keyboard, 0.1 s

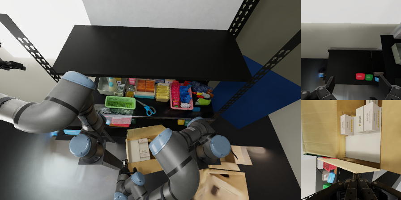R -162 1143 133, -5 70 71, 11 71 -69, 0. L -747 601 552, 0 88 48, 100 0 0, 88. Camera 1015, 2 86 51, 100 -2 0

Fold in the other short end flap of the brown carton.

R> d4 f1 w2 k1
